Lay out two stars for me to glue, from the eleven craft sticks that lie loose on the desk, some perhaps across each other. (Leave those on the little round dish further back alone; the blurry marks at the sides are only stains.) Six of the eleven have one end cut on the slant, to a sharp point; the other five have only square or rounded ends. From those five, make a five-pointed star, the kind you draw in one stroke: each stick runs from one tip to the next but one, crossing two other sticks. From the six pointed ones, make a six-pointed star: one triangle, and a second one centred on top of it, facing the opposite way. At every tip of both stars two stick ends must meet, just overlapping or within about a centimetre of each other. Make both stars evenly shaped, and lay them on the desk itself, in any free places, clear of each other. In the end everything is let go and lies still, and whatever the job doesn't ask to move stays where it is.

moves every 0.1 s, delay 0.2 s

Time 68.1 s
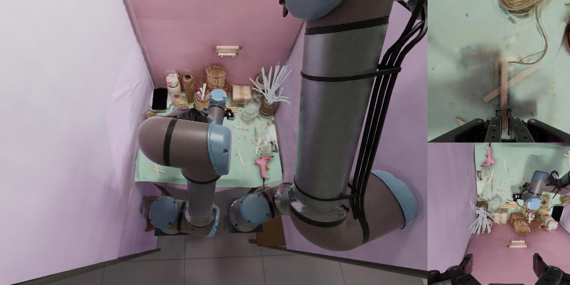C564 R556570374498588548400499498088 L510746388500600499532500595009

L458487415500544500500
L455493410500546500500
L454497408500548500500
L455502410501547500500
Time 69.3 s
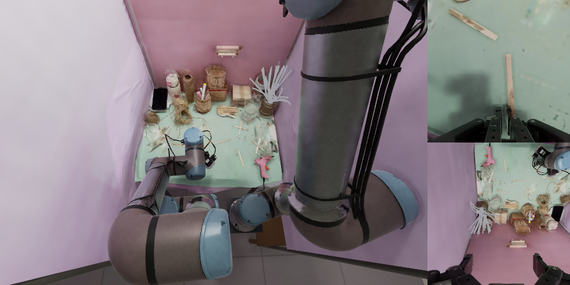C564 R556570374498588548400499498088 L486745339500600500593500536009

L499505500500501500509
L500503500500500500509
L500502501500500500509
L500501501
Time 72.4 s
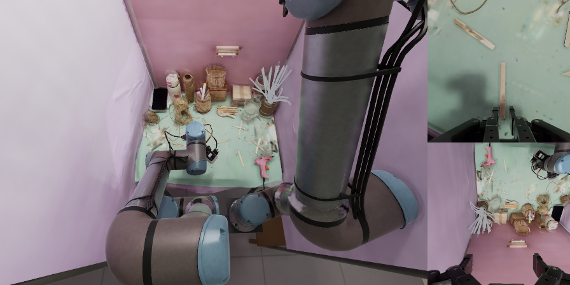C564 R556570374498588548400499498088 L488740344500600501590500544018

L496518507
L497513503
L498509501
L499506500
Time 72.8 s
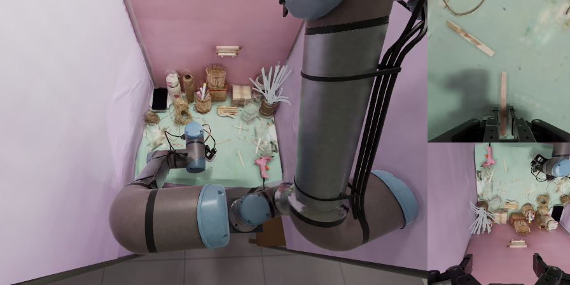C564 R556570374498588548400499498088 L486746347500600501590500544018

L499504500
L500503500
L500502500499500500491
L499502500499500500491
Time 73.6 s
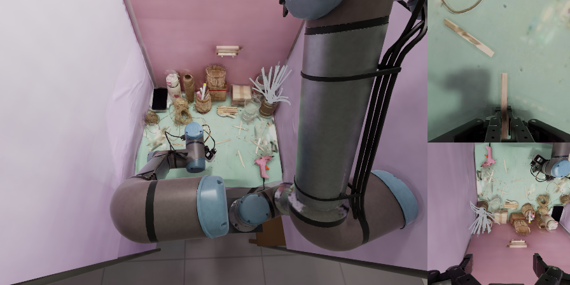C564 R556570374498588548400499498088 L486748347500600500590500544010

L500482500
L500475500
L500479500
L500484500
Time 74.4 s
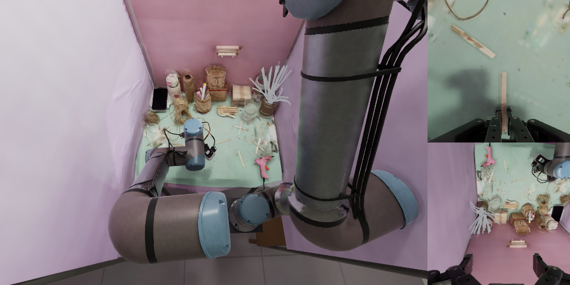C564 R556570374498588548400499498088 L486742347500600499590500544009

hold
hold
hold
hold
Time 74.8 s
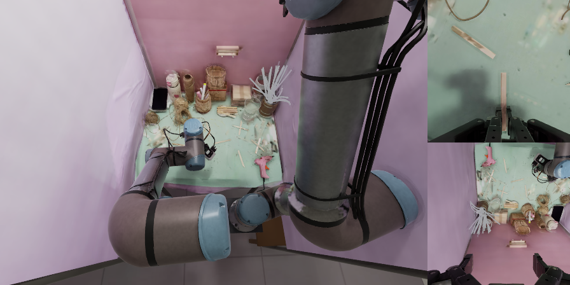C564 R556570374498588548400499498088 L486742347500600499590500544009

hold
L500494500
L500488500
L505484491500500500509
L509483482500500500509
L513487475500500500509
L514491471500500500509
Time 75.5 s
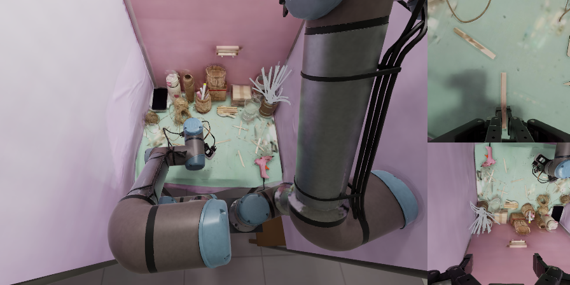C564 R556570374498588548400499498088 L486739347500600500590500544009

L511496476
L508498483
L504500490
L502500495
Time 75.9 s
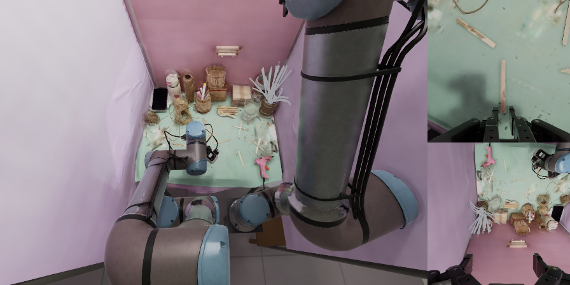C564 R556570374498588548400499498088 L489737341500600500590500544018

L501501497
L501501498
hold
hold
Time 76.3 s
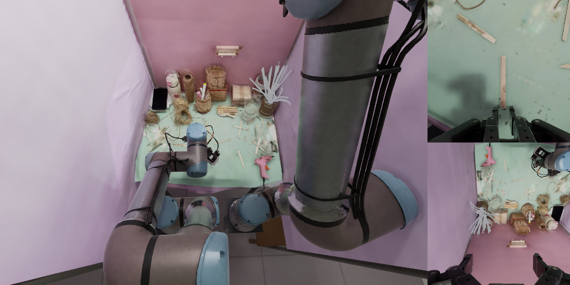C564 R556570374498588548400499498088 L490736340500600500590500544018

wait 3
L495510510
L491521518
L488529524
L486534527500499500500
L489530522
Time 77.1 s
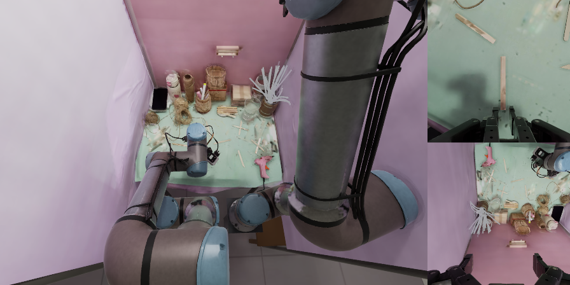C564 R556570374498588548400499498088 L489739341500600500590500544018

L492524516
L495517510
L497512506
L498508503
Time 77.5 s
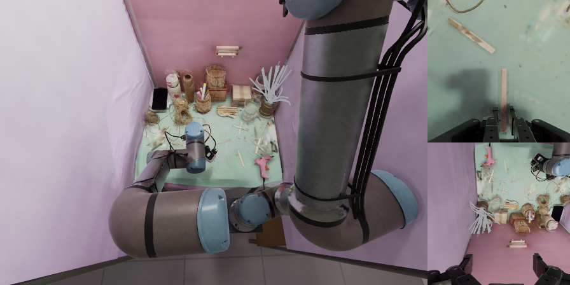C564 R556570374498588548400499498088 L487746346500600500590500544018

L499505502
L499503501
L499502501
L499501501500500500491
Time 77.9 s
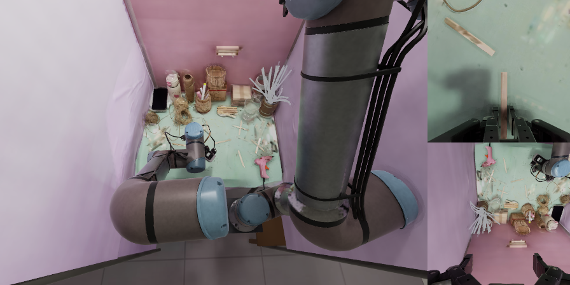C564 R556570374498588548400499498088 L486748347500600500590500544018

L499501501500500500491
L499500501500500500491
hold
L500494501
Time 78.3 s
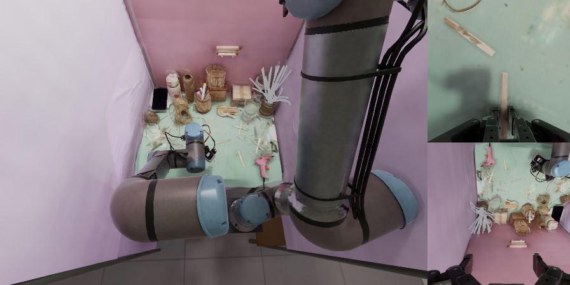C564 R556570374498588548400499498088 L486748347500600500590500544014

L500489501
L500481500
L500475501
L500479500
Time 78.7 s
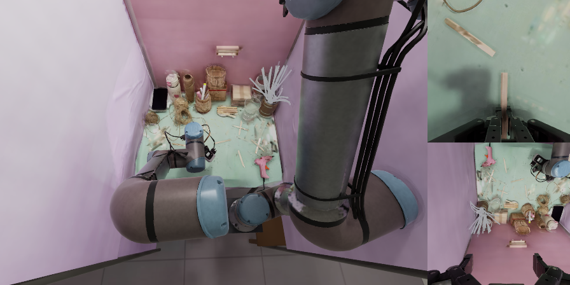C564 R556570374498588548400499498088 L486748347500600499590500544009

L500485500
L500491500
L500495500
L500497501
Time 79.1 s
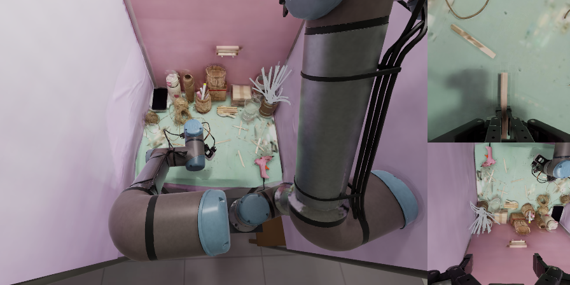C564 R556570374498588548400499498088 L486743347500600499590500544009

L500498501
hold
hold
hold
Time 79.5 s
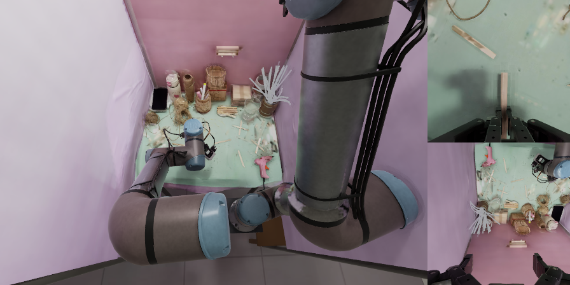C564 R556570374498588548400499498088 L486742347500600499590500544009

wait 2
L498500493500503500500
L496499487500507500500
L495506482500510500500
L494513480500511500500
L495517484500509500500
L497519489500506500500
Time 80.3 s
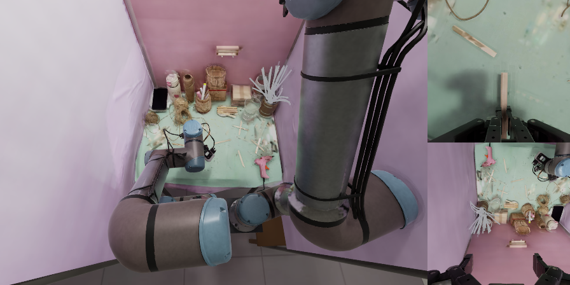C564 R556570374498588548400499498088 L485742345500600500592500540009

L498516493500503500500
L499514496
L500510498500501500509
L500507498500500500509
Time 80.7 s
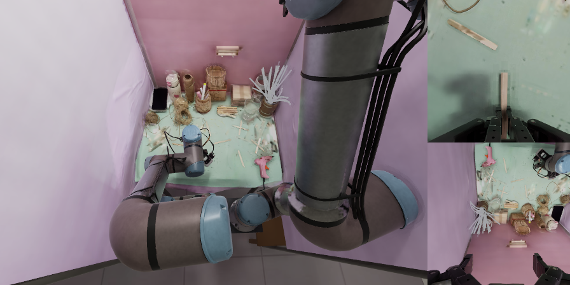C564 R556570374498588548400499498088 L484746343500600500594500535009

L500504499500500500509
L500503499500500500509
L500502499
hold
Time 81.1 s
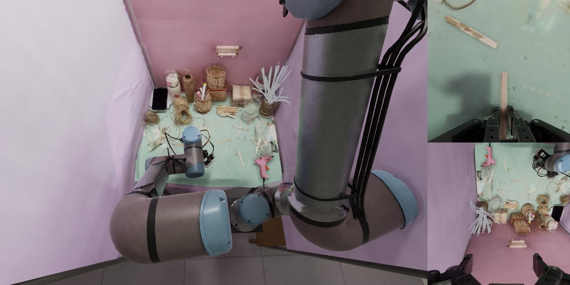C564 R556570374498588548400499498088 L484747342500600500594500534017

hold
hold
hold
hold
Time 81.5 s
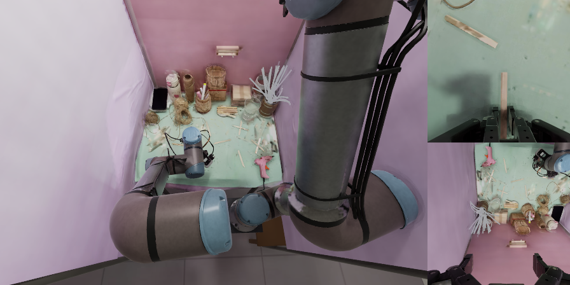C564 R556570374498588548400499498088 L484748342500600500594500534018

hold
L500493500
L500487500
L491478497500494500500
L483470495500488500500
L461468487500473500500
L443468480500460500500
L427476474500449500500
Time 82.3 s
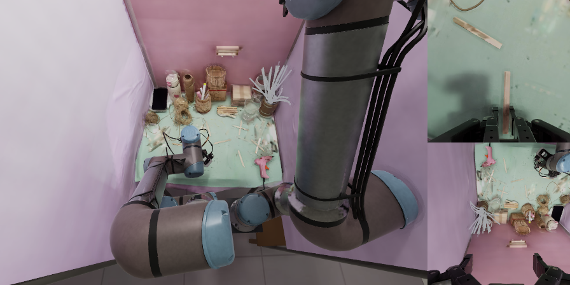C564 R556570374498588548400499498088 L482744341500600500592500538018

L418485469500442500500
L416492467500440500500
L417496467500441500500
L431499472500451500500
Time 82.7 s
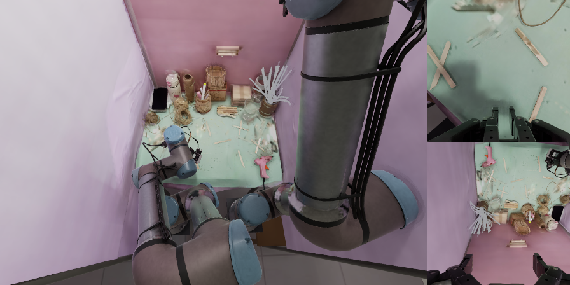C564 R556570374498588548400499498088 L466737336500600500571500570018

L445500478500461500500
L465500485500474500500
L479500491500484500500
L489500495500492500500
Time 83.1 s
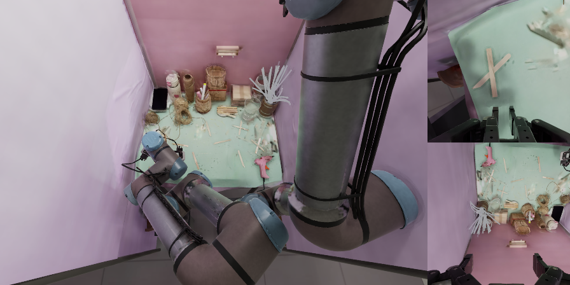C564 R556570374498588548400499498088 L449737330500600500536500593018

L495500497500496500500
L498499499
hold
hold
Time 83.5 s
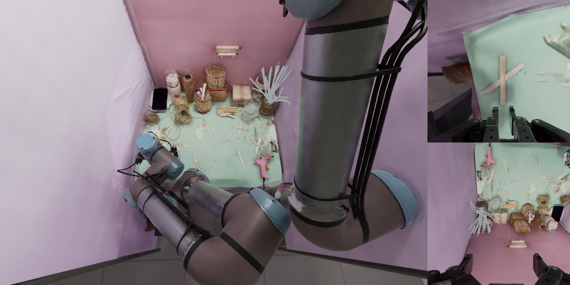C564 R556570374498588548400499498088 L445737328500600500526500596018

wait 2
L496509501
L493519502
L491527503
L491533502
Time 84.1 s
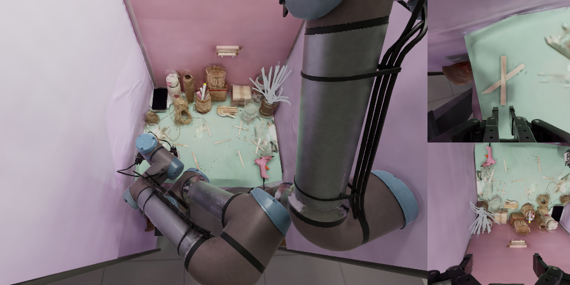C564 R556570374498588548400499498088 L445737328500600500526500597018

L493530502
L495526501
L498519500
L499514500
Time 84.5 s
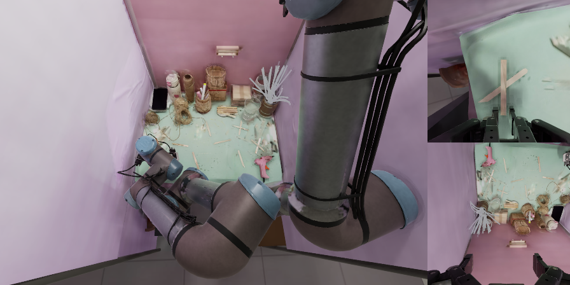C564 R556570374498588548400499498088 L442744329500600500526500597018

L500509499
L501506499
L500503499500500500491
L500502499500500500491
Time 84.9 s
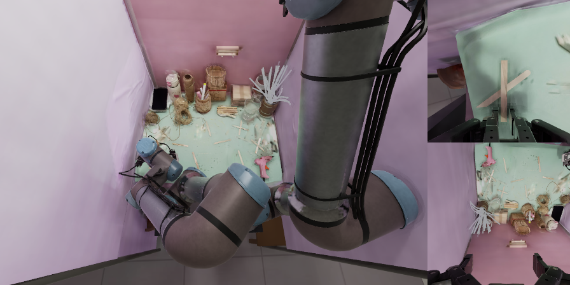C564 R556570374498588548400499498088 L442747329500600500526500597018

L500502500500500500491
hold
hold
hold
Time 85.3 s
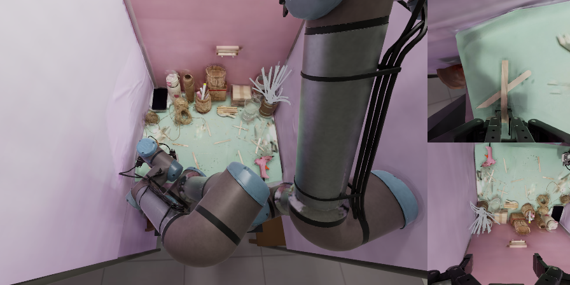C564 R556570374498588548400499498088 L442748329500600500526500597010

hold
hold
hold
hold
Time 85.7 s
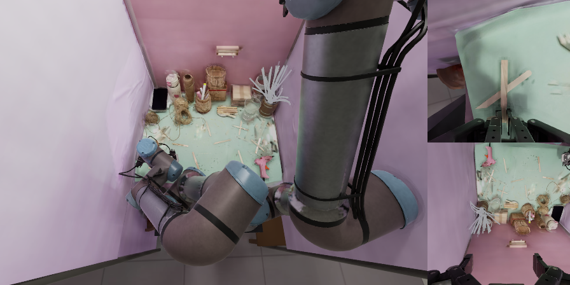C564 R556570374498588548400499498088 L442748329500600500526500597009

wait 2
L500493500
L500486500
L509477502500498500500
L518470505500497500500
L541474511500493500500
L561479516500490500500
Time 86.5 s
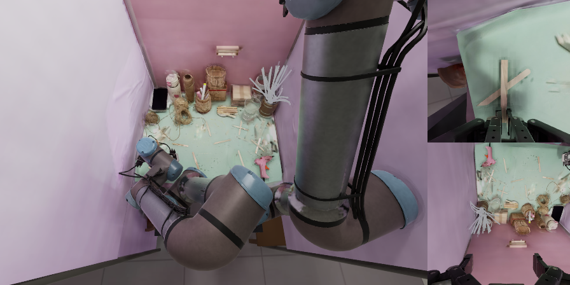C564 R556570374498588548400499498088 L443746329500600500525500597009

L578486520500488500500
L589492522501486501500
L595496523500486501500
L597498524501485501500
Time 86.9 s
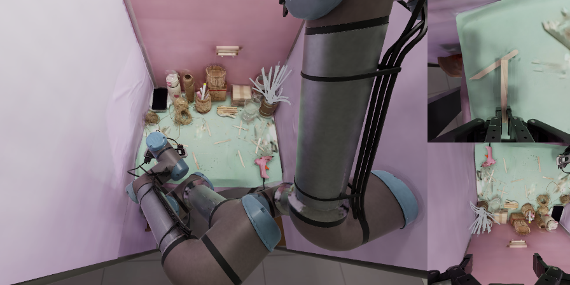C564 R556570374498588548400499498088 L455741332501600500518500598009

L596502524500485500500
L594506523501486500500
L578513519500488500500
L563518515500491500500
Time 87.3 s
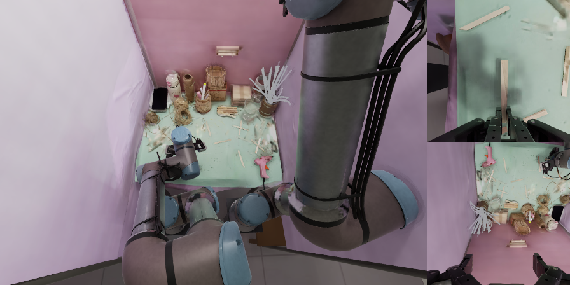C564 R556570374498588548400499498088 L478740338500600500506500600009

L541520510500494500500
L525520506500496500500
L513517504
L506513503
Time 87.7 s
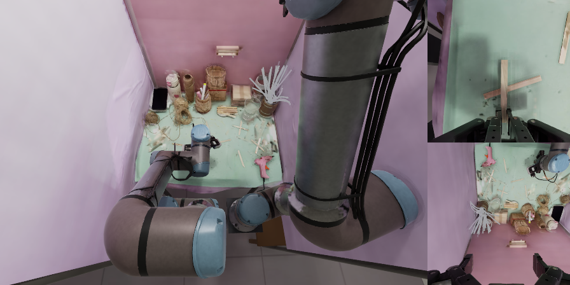C564 R556570374498588548400499498088 L494744341500600499498501600009

L503509501501500500509
L501506501501500500509
L501503500501500500509
L500502501500500500509
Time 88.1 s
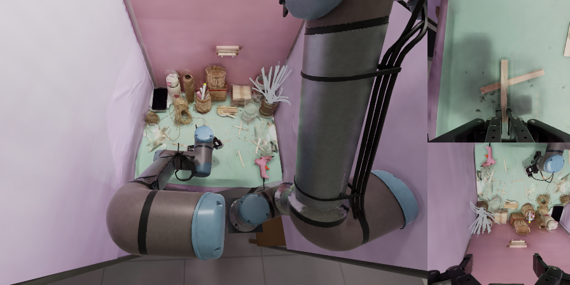C564 R556570374498588548400499498088 L496747342500600500496500600009

hold
hold
hold
hold
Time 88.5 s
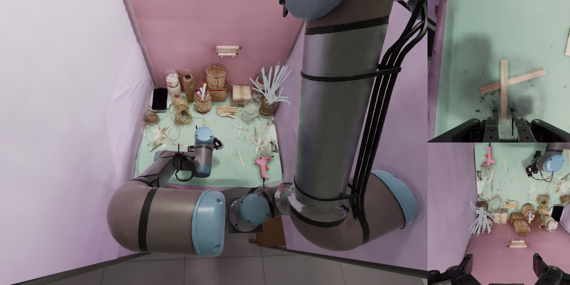C564 R556570374498588548400499498088 L496748342500600500496500600018

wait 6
L500493499
L500487499
L493478507500502500500
L486471514500503500500
